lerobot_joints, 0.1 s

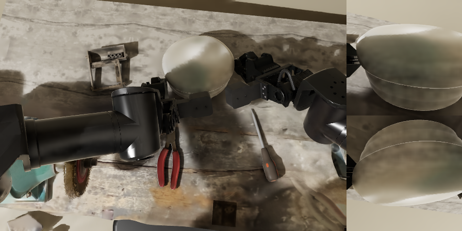R joints -70 -48 92 -89 -3 13 22, 619 -155 68, 61 43 -67, 68 15 72, 0. L joints 91 158 70 -98 68 58 29, 568 46 65, 73 -8 -68, -68 -16 -71, 0. Camera 232 20 883, 29 -1 -96, -2 -100 0
{"right_j1.pos": -69.7, "right_j2.pos": -48.3, "right_j3.pos": 92.1, "right_j4.pos": -88.8, "right_j5.pos": -3.0, "right_j6.pos": 12.6, "right_j7.pos": 21.9, "right_grip.pos": 0, "left_j1.pos": 91.2, "left_j2.pos": 158.0, "left_j3.pos": 69.5, "left_j4.pos": -98.1, "left_j5.pos": 67.7, "left_j6.pos": 58.2, "left_j7.pos": 28.7, "left_grip.pos": 0}

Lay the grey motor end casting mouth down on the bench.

{"right_j1.pos": -66.3, "right_j2.pos": -48.7, "right_j3.pos": 90.1, "right_j4.pos": -90.3, "right_j5.pos": -0.9, "right_j6.pos": 11.9, "right_j7.pos": 20.8, "right_grip.pos": 0, "left_j1.pos": 93.1, "left_j2.pos": 158.7, "left_j3.pos": 69.7, "left_j4.pos": -98.6, "left_j5.pos": 67.2, "left_j6.pos": 57.2, "left_j7.pos": 31.7, "left_grip.pos": 0}
